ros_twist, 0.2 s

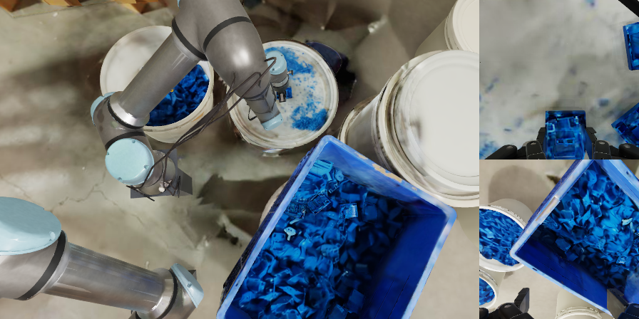R 374 -277 930, 49 1 -87, -3 100 0, 87. L 516 575 322, 26 8 -96, 0 100 8, 47. Camera 283 71 1434, 2 19 -98, 100 -8 0

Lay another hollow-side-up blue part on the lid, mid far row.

right_twist: {linear: {x: 0.000, y: 0.000, z: 0.000}, angular: {x: 0.00, y: 0.00, z: 0.00}}
right_gripper: {position: 0.087}
left_twist: {linear: {x: -0.001, y: 0.003, z: 0.003}, angular: {x: -0.01, y: -0.01, z: 0.00}}
left_gripper: {position: 0.063}
